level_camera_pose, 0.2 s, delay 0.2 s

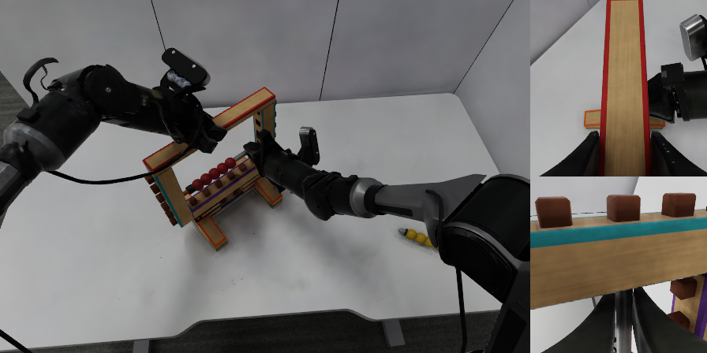R -34 559 428, -60 36 72, 23 93 -27, 10. L -95 435 382, 50 76 43, 65 0 -76, 31. Camera 704, -1 84 54, 100 1 0
R491640357440536572523593473010 L476609345550576543565500424031

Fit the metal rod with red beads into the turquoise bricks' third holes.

R492640357440535572523594473021 L476609345550576543565500424000
